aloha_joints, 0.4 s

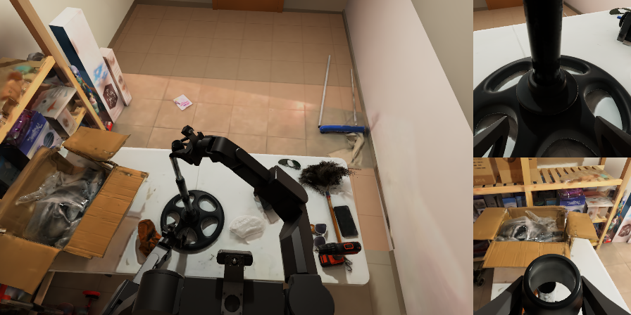R joints -78 -3 50 -79 -70 6 57, 468 222 661, 20 91 -35, 98 -21 1, 46. L joints -10 -34 -18 85 28 -7 3, 378 276 127, 88 -33 -36, -35 -94 -1, 74. Camera -103 -7 1474, 56 2 -83, 6 -100 1
[-0.171, -0.592, -0.319, 1.481, 0.483, -0.117, 0.057, 0.74, -1.357, -0.061, 0.876, -1.381, -1.218, 0.109, 0.988, 0.46]

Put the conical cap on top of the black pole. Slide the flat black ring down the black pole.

[-0.202, -0.611, -0.301, 1.510, 0.497, -0.116, 0.057, 0.75, -1.390, -0.077, 0.928, -1.348, -1.245, 0.093, 0.953, 0.00]
